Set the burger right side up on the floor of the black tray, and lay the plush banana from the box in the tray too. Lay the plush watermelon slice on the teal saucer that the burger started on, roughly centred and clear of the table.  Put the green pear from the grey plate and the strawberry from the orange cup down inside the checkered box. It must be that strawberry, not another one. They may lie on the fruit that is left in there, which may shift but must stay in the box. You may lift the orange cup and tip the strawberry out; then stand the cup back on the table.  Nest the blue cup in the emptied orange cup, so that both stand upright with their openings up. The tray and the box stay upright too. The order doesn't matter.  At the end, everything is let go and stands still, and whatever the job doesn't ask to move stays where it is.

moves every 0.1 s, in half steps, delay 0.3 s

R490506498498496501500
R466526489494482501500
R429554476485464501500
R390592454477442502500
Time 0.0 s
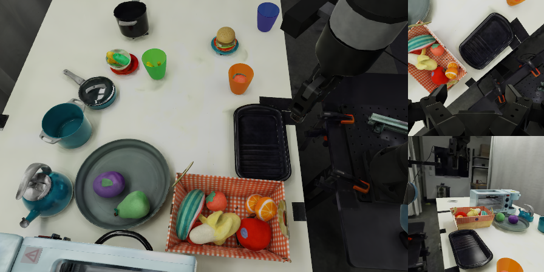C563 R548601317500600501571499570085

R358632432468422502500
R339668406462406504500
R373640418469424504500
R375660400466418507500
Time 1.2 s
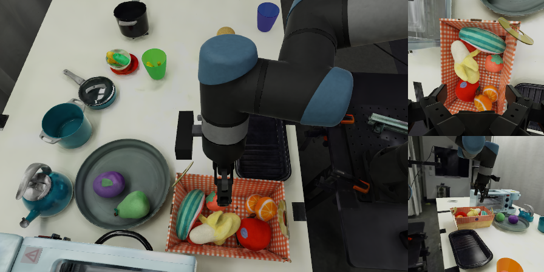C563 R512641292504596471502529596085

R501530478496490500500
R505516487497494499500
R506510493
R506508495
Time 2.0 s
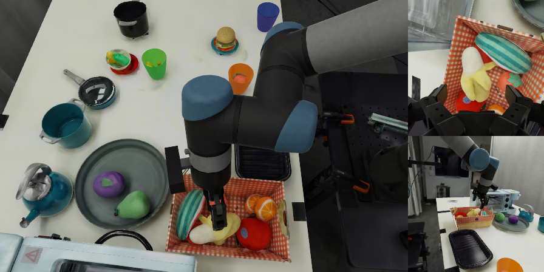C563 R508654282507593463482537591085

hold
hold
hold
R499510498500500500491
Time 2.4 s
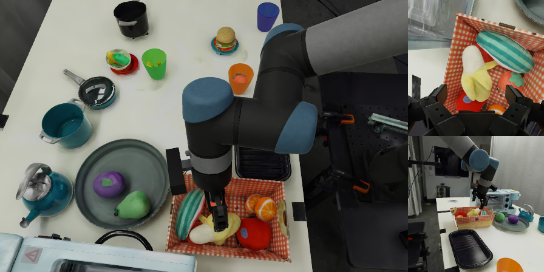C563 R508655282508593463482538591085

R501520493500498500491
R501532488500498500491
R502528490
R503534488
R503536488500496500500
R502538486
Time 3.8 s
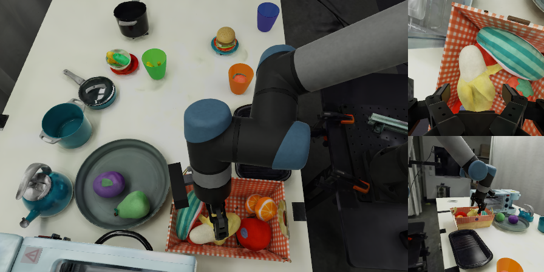C563 R509664279509593463479538590076

R501520493
R501518493
R501518493
R500514496
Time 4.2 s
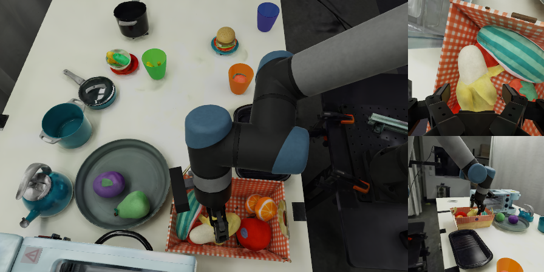C563 R509667277509593463479538590076

R500512496
R500512496
R500512496
R500510496
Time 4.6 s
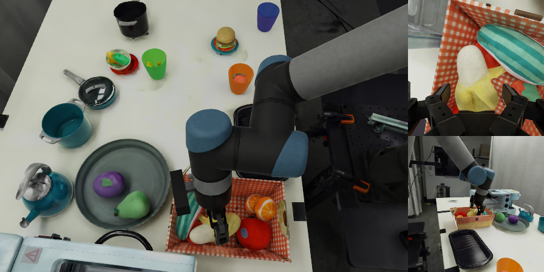C563 R510669277509593463479538590076

R501510497
R501510497
R501510497
R501510497
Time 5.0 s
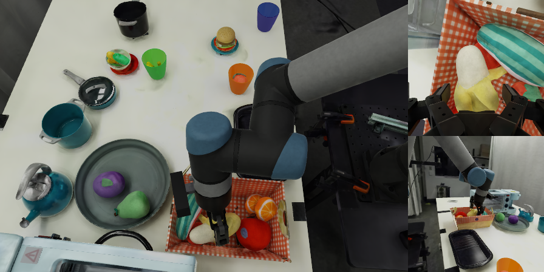C563 R510670276509593463479538590076

R500510496
R500508496
R500508496
R500508496
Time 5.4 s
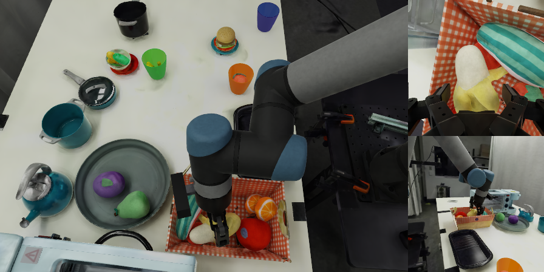C563 R510671276509593463479538590076

R501508497
R501508497
R499508498
R499506498
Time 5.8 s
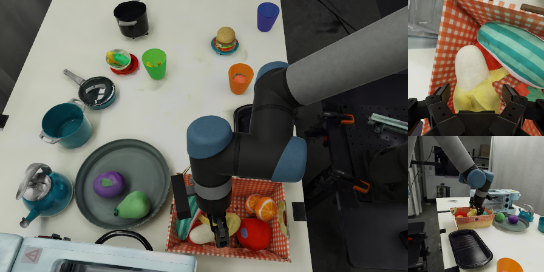C563 R510672275509593463479538590076

R499504498
hold
hold
hold
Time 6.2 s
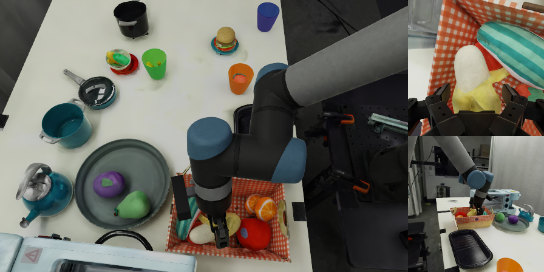C563 R510673275509593463479538590076

R500500500500498500460
R500500500500498500460
R500500500500498500460
hold
R498500501500500500460
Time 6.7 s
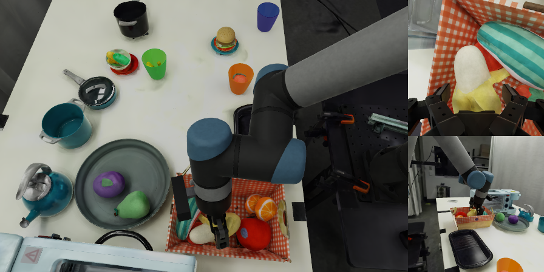C563 R510673275509593463479538590076

R498498501500500500460
R498498501500500500460
R498498501500500500460
R499498503500500500460
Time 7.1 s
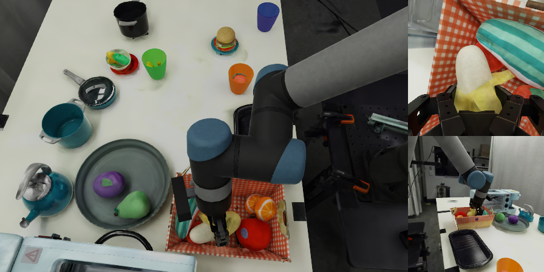C563 R510673275509593463479538590048

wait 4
R509486505
R520472506
R528450509
R535434508
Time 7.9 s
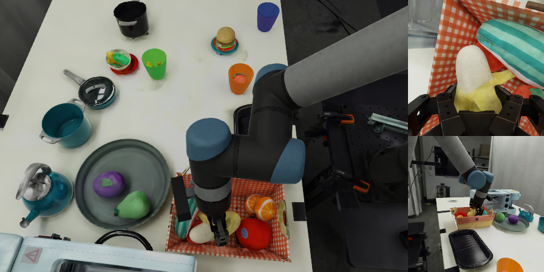C563 R510673275509593463479538590048

R532412507
R528394507
R520372506
R515352504
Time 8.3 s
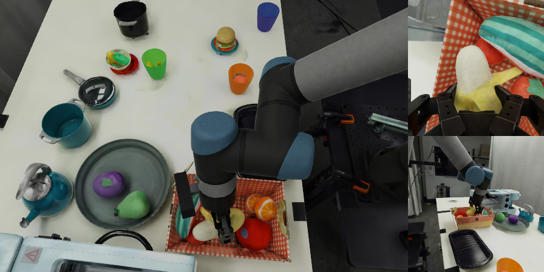C563 R512668276509593463479538590048

R521352526501512493490
R530358545504524485490
R540370565504538476490
R548382579506546471490
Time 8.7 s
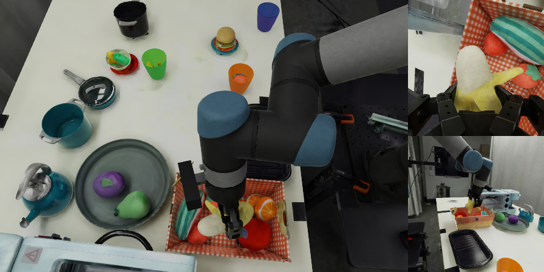C563 R515653277509593463479538590048

R551392584507550468490
R552398586507550468490
R547414575507544472490
R540428565504538476490
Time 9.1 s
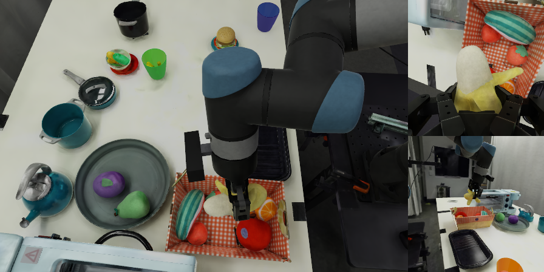C563 R519637283512592463494538593048

R528450544503526483490
R517468527502516490490
R509482515502508495490
R503490507
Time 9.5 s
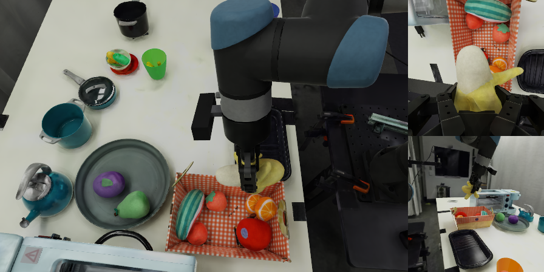C563 R525627293517591463516535592048

R502494504
hold
hold
hold
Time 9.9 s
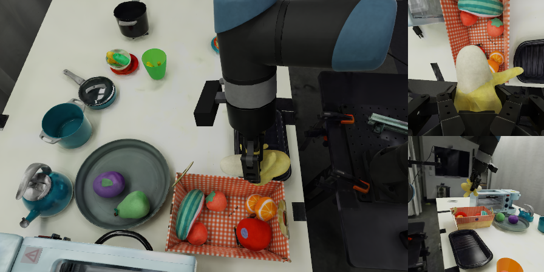C563 R526624295518591463521533592048

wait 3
R501524515499510494490
R507580557502532477490
R525654605502562453490
R556722646504590429490
R554694625504578438490
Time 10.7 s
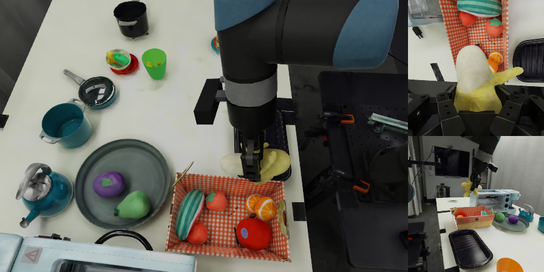C563 R526624296518591463523533592048

R583712625504588429490
R600700605503584430490
R596672583501574437490
R577624555500554453490
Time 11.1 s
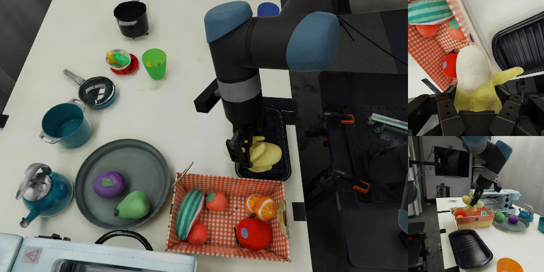C563 R529642309525588459551524582048

R552578531499532470490
R530542512499516483490
R517522503498508492490
R509512500
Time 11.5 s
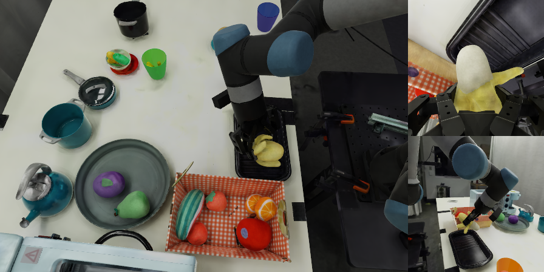C563 R540665322533580450580504559048

R505508497
R505506497
R503504496
hold
